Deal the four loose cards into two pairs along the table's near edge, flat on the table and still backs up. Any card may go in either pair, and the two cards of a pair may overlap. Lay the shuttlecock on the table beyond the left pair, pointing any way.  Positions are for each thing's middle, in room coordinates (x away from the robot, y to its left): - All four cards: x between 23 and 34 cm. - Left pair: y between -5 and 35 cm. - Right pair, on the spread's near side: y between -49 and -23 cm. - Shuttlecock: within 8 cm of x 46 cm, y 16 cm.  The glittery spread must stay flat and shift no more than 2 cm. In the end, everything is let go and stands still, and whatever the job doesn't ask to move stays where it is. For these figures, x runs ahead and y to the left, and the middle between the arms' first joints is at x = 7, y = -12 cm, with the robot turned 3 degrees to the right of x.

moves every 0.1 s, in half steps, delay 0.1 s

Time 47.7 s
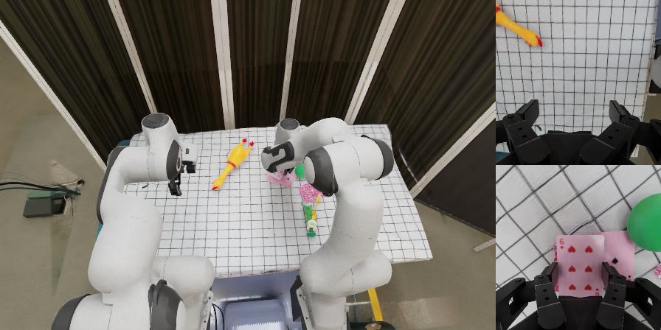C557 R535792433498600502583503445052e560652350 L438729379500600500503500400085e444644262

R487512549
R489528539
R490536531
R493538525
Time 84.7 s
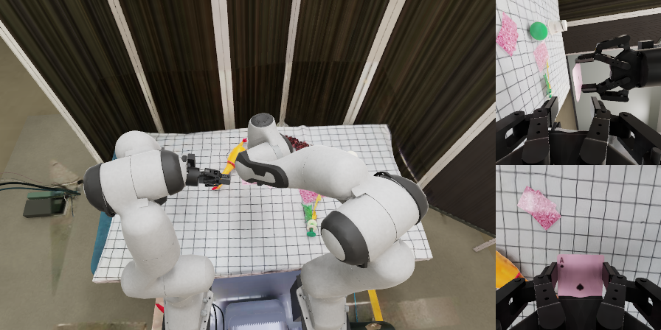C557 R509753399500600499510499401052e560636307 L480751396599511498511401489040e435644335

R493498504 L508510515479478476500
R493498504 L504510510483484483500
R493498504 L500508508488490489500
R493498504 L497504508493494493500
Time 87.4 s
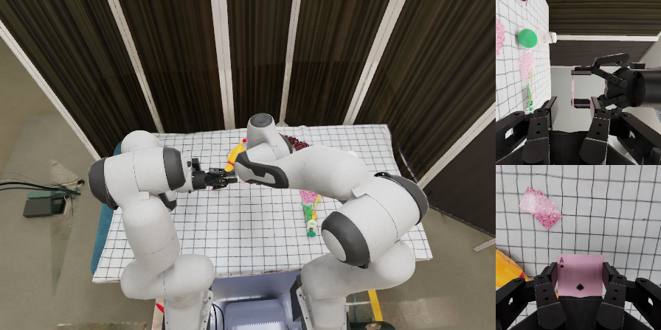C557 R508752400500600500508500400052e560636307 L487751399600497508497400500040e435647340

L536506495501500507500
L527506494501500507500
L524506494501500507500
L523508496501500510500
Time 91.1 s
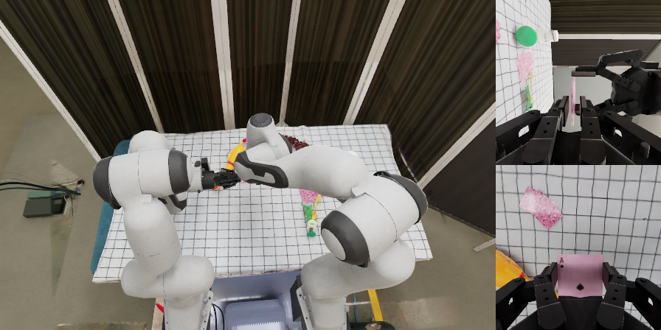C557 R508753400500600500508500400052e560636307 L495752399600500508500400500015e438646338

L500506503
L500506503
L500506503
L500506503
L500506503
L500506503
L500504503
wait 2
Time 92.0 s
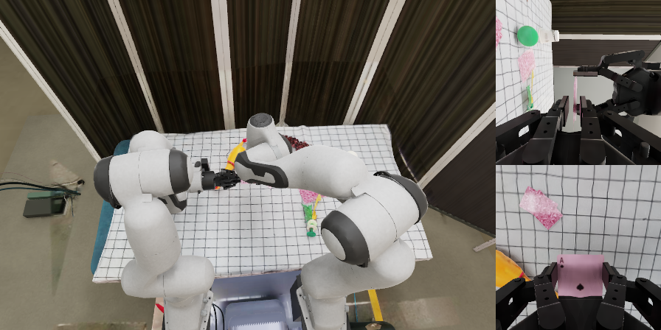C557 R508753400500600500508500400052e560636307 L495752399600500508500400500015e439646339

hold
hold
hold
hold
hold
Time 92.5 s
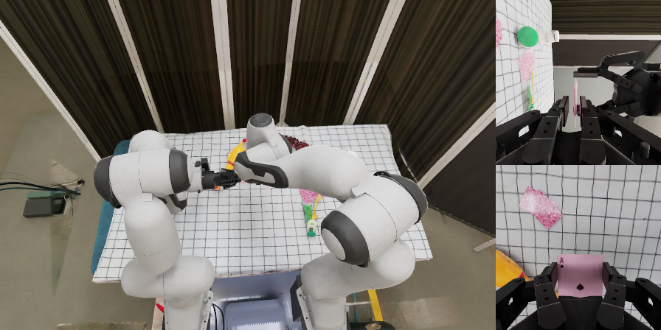C557 R508753400500600500508500400052e560636307 L495752399600500508500400500015e439646339

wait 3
L499498499500500500494
L499498499500500500494
hold
hold
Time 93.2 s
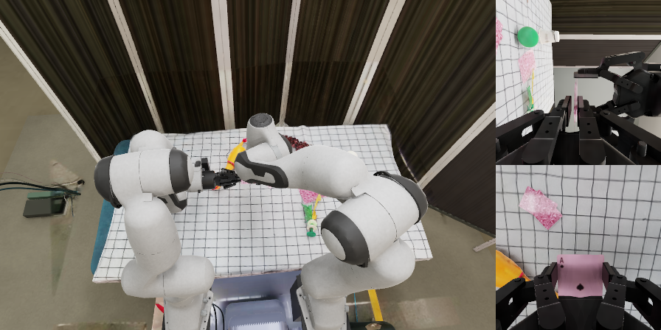C557 R508753400500600500508500400052e560636307 L495753400600500508500400500009e439647339

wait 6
L500498497500500500494
L500498497500500500494
L500498497500500500493
hold
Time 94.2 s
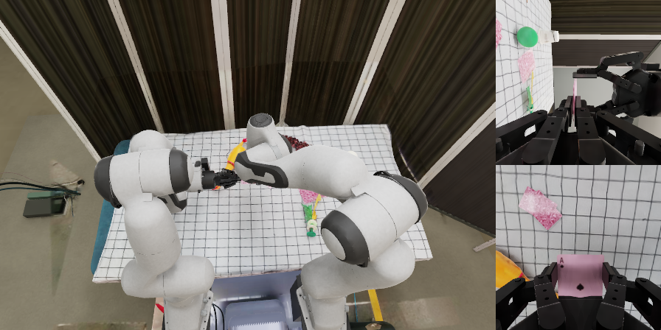C557 R508753400500600500508500400052e560636307 L495752400600500508500400500004e439647339

hold
hold
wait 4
R500498500500500500518
R500498500500500500518
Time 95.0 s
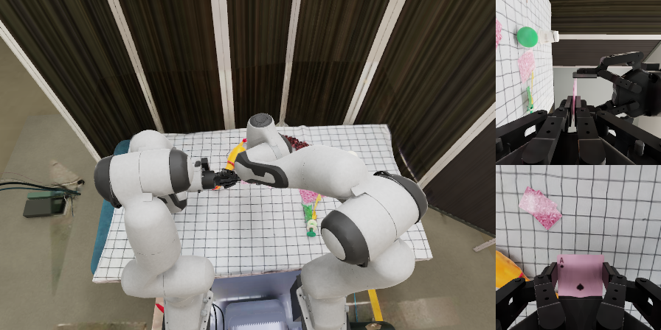C557 R508753400500600500508500400052e560636307 L495752400600500508500400500004e439647339

R500494500500500500533
R500492500500500500524
R500480500500500500516
R500472500500500500507
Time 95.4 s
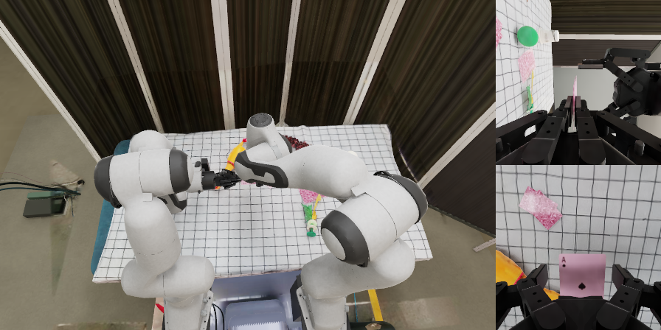C557 R508752400500600500508500400081e560636307 L495753399600500508500400500004e439647339

R500466497
R500468497
R502470496 L499500501489500499497
R503474495 L500502500477500499497
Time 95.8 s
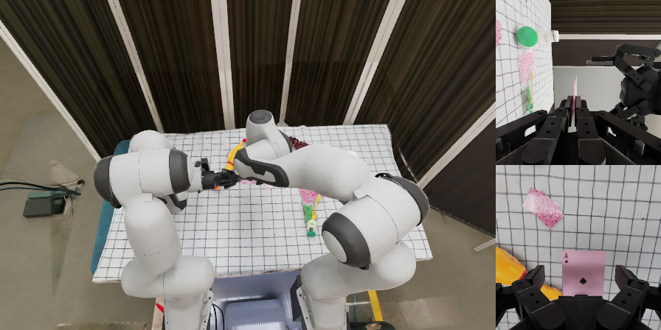C557 R508749401500600501508500400085e560636306 L495752399600500508500400500004e439646339

R503474495 L500502500469500498497
R500474494 L500502500463500498497
R500478494 L500500503469500498497
R500484494 L500500503438500496497
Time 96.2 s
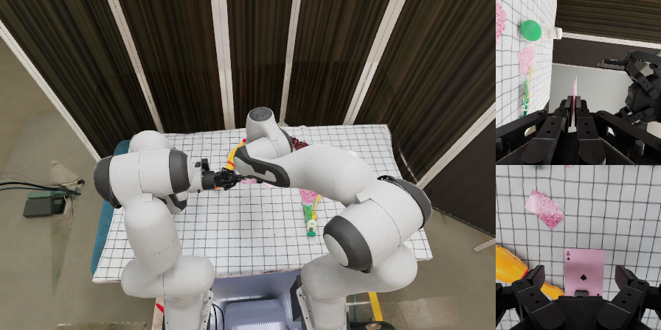C557 R508746401501600501508501400085e561635305 L495752399600500508499401511004e439646339

R500490494 L500500503405500493497
R500494494 L500500503377500491497
R500496494 L500500503363500491497
R500496494 L500500503356500489497
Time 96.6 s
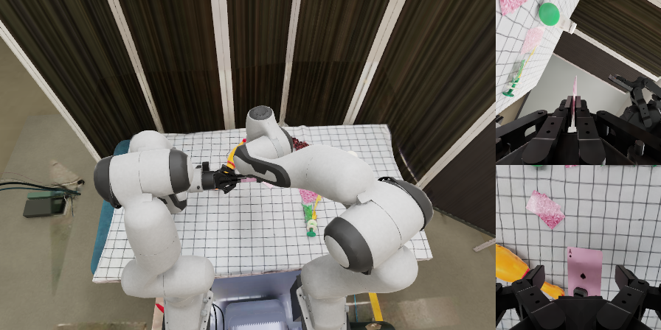C557 R508745401501600501508501400085e561635304 L495752399600500508496417555004e439646339

R499496496 L500500503352500487497
R497498497 L500502503351500488497
R497498497 L500502503349500487497
R497500497 L500502503348500488497
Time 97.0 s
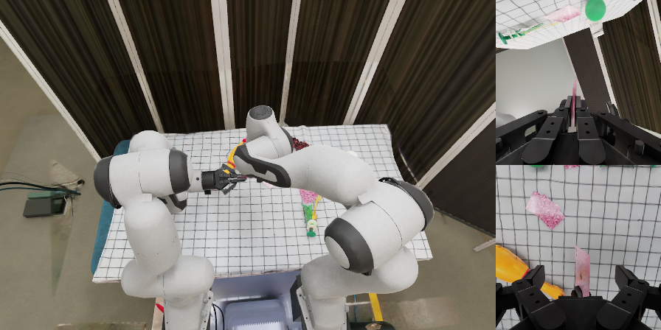C557 R508744401501600501507501400085e561635303 L495752399600500508492477597004e439646339

R497500497 L500502503348500488497
R497500497 L500502503348500488497
R497500497 L500502503348500488497
R497500497 L500502503353500489497
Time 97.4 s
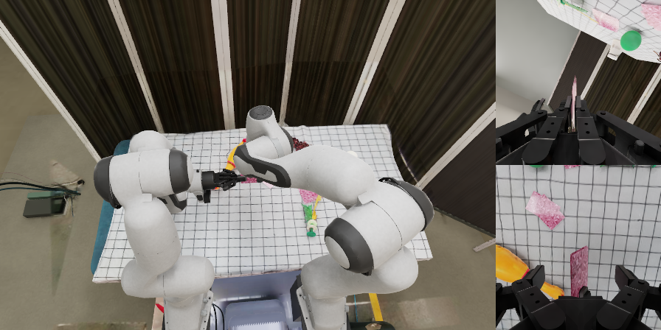C557 R508744401501600501507501400085e561635303 L495752399600500508493551586004e439646339

R497500497 L500502503356500489497
L500500503376500490497
L500500503393500491497
L500500503417500494497
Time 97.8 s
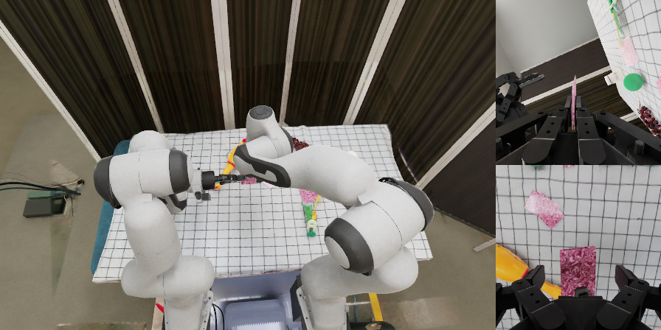C557 R508744400500600500507500400085e561635303 L495752399600500508497594534004e439646339

L500500503435500493497
L500500503459500496497
L500500503476500497497
L500500503487500498497
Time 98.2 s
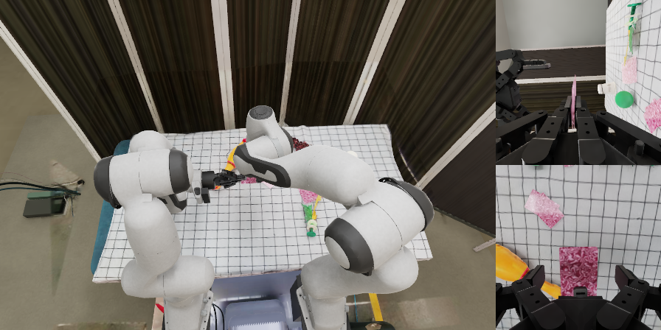C557 R508744400500600500507500400085e561635303 L495752399600500508500600506004e439646339

L500500503492500500497
L500500503
L500500503
R493514498 L500500503
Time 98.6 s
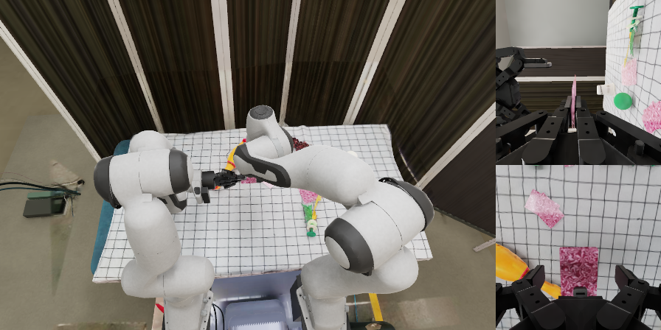C557 R508744400500600500508500400085e561635303 L495752399600500508500600502004e439646339

R487524498 L500500503
R483530499 L500500503
R483536502500500500493 L501500501
R484538506501502501493 L500500500
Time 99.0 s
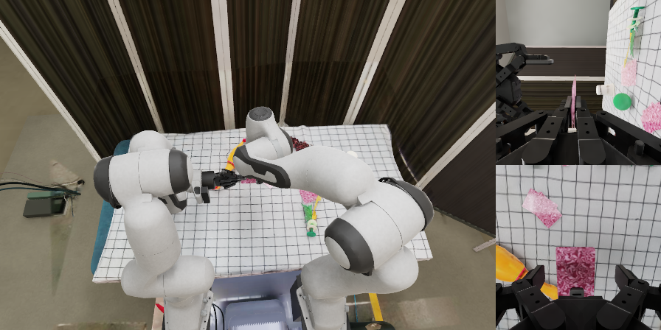C557 R508745399501600499509499400084e561635303 L495752399600500508500600500004e438646339

R485540510
R487538512
R487536512503502500494
R487534512503502500494
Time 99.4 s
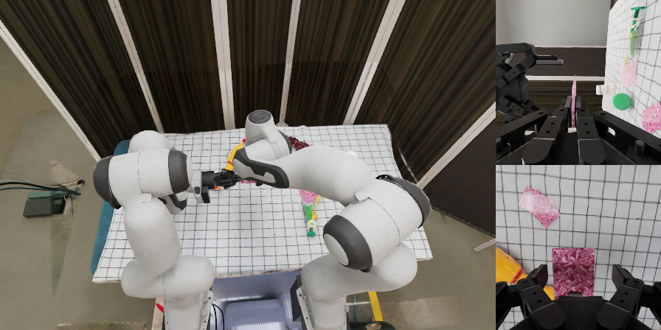C557 R507748399501600499509499400078e561635305 L495752399600500508500600500004e438646339

R487530512
R489526512
R489520512
R489518512
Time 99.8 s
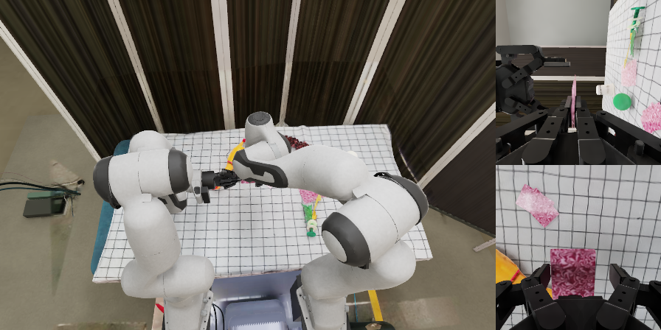C557 R507751398500600498509498400072e560636307 L495752399600500508500600500004e438646339

R489516512
R489514512
R489514512
R489514512
R489514512
R489514512
R492514509
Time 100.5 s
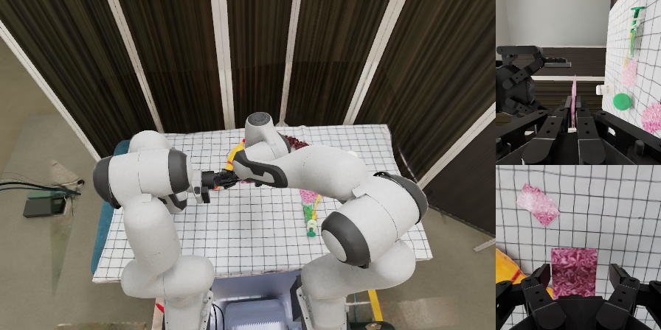C557 R506751399500600499509499400072e560636307 L495752399600500508500600500004e438646339

R497512508
R501508507
R504502507
R505500506
